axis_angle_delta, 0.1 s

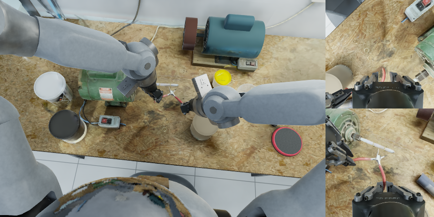R 386 -73 152, 32 27 -91, 49 -87 -9, 9. L 398 36 153, 3 -14 -99, 62 78 -9, 29. Camera 78 -23 941, 34 3 -94, 10 -99 0

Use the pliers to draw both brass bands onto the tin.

right position: 0.0 0.0 0.0; gripper: 0.0
left position: 0.0 -0.2 -0.5; rotation: -0.74 -0.45 -0.49 0.1; gripper: 2.8
